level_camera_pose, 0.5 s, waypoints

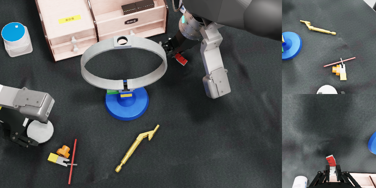R 79 808 513, -16 96 23, -90 -5 -44, 14. L -212 812 325, 43 90 -7, -32 8 -94, 42. Camera 860, 0 89 45, 100 0 0
R520702378484596523410495456014 L447703331543590493468508406042

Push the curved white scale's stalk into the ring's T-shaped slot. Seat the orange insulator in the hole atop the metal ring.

R520702378483596523410495456000 L450701324555580525525513404038
